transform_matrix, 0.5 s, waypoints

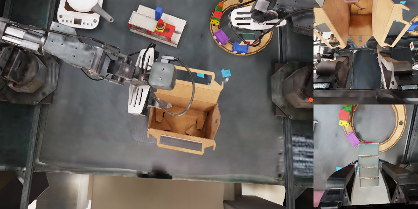R 150 -240 165, 23 -1 -97, 4 -100 2, 36. L -98 -10 279, -10 -71 -69, 99 -14 0, 49. Camera -259 20 928, 20 0 -98, 6 -100 1
right matrix: 0.971 0.038 0.234 0.150 0.043 -0.999 -0.014 -0.240 0.233 0.024 -0.972 0.165; gripper: 0.036
left matrix: 0.099 0.990 -0.098 -0.098 0.687 -0.139 -0.713 -0.010 -0.720 0.003 -0.694 0.279; gripper: 0.049

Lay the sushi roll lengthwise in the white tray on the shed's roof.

right matrix: 0.773 0.613 0.164 0.155 0.601 -0.790 0.120 -0.046 0.203 0.006 -0.979 0.187; gripper: 0.029
left matrix: 0.097 0.990 -0.098 -0.100 0.687 -0.138 -0.714 -0.010 -0.720 0.002 -0.694 0.281; gripper: 0.050
